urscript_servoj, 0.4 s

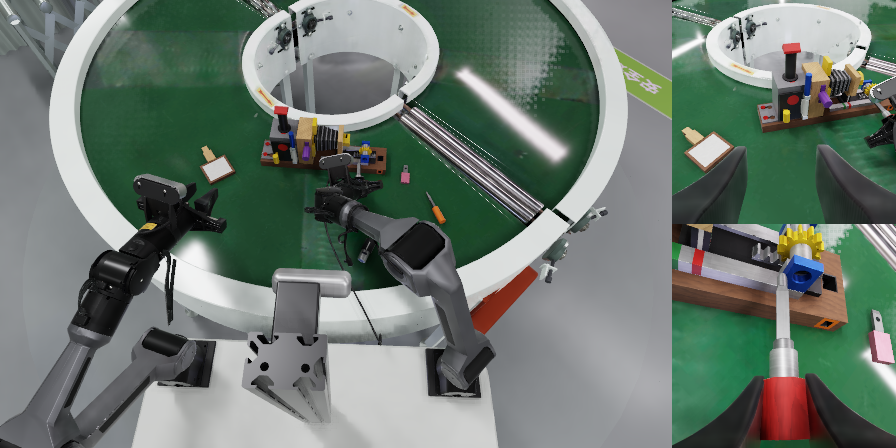R joints 46 124 -83 -59 53 74, 438 -77 52, 68 -31 -66, -2 -91 40, 24. L joints -16 41 -42 1 28 -1, 254 224 282, 89 -25 -38, -27 -96 1, 40. Camera -145 -39 921, 47 1 -88, 4 -100 1
servoj([0.8006, 2.1573, -1.4551, -1.0346, 0.9173, 1.2842]) # right
rq_move(194) # right
servoj([-0.2838, 0.7205, -0.7271, 0.0115, 0.4822, -0.0191]) # left
rq_move(152) # left

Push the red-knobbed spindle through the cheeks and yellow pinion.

servoj([0.7994, 2.1701, -1.4549, -1.0668, 0.9721, 1.2865]) # right
rq_move(255) # right
rq_move(149) # left
